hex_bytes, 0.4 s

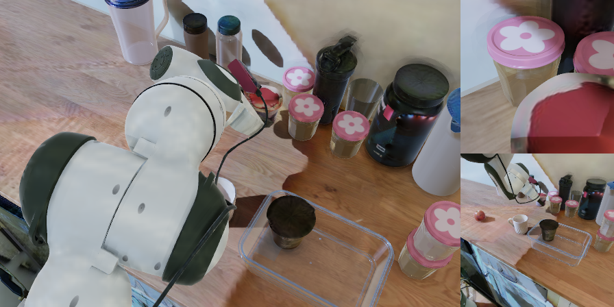R 74 807 717, 60 74 30, 45 0 -89, 71. Camera 882, 0 81 59, 100 0 0

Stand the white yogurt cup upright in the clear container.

80E82078D80080080027E
